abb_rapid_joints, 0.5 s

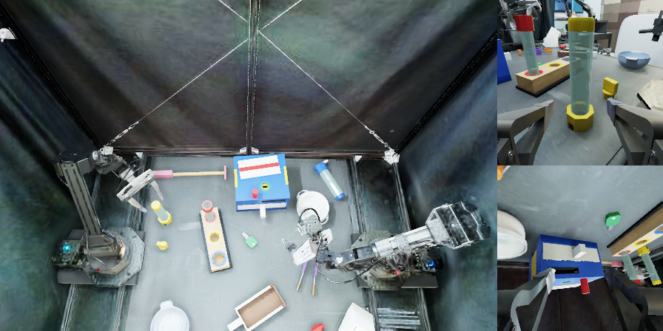R joints 15 -17 51 -62 48 116, 55 -147 147, 54 51 -67, -57 81 15, 61. L joints 96 34 33 -41 101 163, 182 348 73, -70 -71 -10, -71 70 1, 61. Camera -223 13 1228, 44 -1 -90, 1 -100 2
T_ROB_R: MoveAbsJ [14.7,-16.6,51.0,-62.1,47.7,115.6], vmax, fine, tool0;
T_ROB_R: g_MoveTo 60.6;
T_ROB_L: MoveAbsJ [96.1,33.5,32.9,-40.9,100.9,163.1], vmax, fine, tool0;
T_ROB_L: g_MoveTo 60.6;

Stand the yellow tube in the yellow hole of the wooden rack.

T_ROB_L: MoveAbsJ [95.9,36.6,31.4,-40.6,100.6,164.8], vmax, fine, tool0;
